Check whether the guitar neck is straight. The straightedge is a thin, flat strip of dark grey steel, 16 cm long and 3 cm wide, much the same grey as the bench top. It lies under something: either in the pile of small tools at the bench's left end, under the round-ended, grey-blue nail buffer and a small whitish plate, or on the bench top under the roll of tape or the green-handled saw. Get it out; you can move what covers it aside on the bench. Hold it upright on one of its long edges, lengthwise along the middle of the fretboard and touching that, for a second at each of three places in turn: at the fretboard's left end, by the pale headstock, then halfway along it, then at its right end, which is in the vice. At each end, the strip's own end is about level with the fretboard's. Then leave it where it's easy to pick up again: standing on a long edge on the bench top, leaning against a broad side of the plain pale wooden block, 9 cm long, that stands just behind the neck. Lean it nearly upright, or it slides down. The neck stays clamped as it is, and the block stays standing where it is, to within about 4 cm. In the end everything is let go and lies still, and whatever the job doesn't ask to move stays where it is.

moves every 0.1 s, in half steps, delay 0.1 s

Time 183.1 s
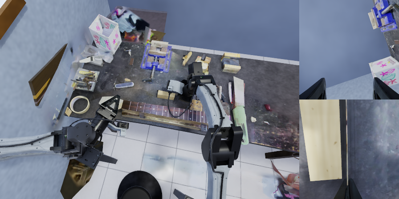C566 R537697347473594523522483596002 L468648320547507588467594510052

R491508490
R491508490
R491508490
R494508491
R494508493
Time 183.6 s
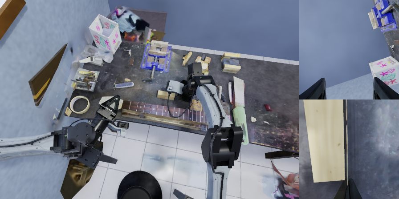C566 R537697346473594523521483596002 L468648320547507588467594510052

R496508495
R499506496
R499506496
R499506496
R499506496
R499506498
R499506498
R499506498
R499506498
R499506498
R499506498
R499506498
R499506498500500500523
R499504498500500500523
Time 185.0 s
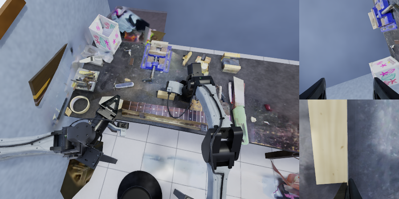C566 R536697346473594522520483596005 L468648320547507588467594510053

R500502500500500500514
R502492508
R505492509
R505492509
R505464509
R503434510
R506412521
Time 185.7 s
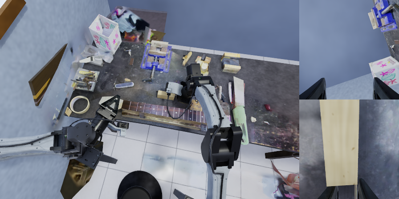C566 R536696344473594520519485597023 L468648320547507588467594510053

R506410529506502500500
R507452527
R507500517
R507528504
R508528500494502500500
